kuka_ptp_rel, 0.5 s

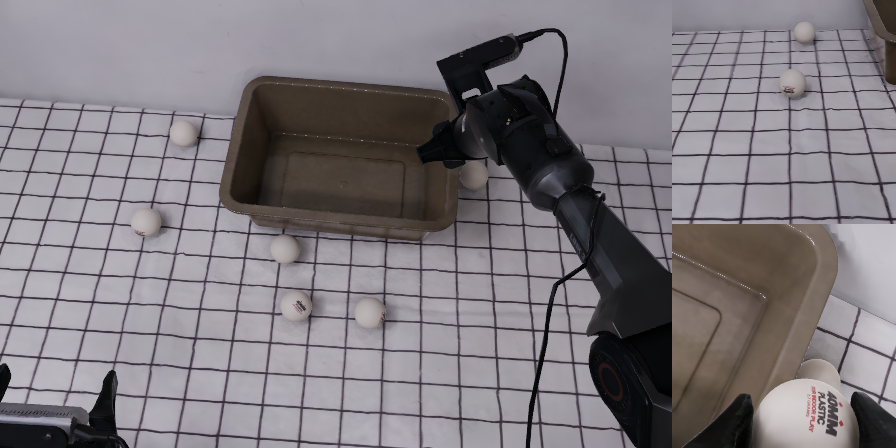R joints 24 127 -114 -14 51 3, 532 -99 145, 52 3 -86, 40 -89 21, 39. L joints 4 0 1 -8 24 7, 174 303 157, 93 6 -36, 5 -100 -3, 100. Camera 2 8 815, 50 5 -86, 11 -99 0

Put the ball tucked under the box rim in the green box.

R: PTP_REL {A1 8.54, A2 20.68, A3 -17.97, A4 -22.30, A5 -9.81, A6 39.06}
R: GRIP(34.0)
